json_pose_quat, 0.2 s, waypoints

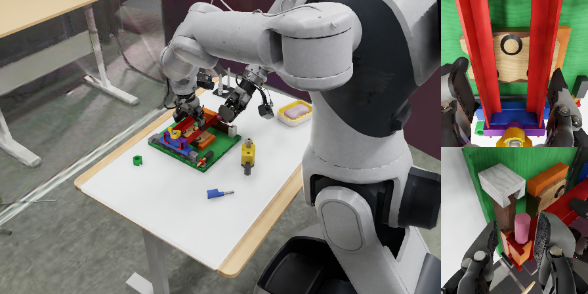R 399 -107 65, 21 64 -74, 2 76 66, 39. L 469 -8 76, -1 -17 -99, -100 3 0, 76. Camera -219 846 883, 43 -64 -64, -83 -56 0
{"right": {"position": [0.399, -0.107, 0.065], "rotation": [0.096, 0.048, 0.932, 0.347], "gripper": 0.039}, "left": {"position": [0.469, -0.008, 0.076], "rotation": [0.062, 0.694, -0.715, 0.060], "gripper": 0.076}}

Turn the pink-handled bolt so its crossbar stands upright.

{"right": {"position": [0.399, -0.102, 0.070], "rotation": [0.098, 0.036, 0.957, 0.271], "gripper": 0.040}, "left": {"position": [0.470, -0.008, 0.076], "rotation": [0.062, 0.694, -0.715, 0.061], "gripper": 0.070}}
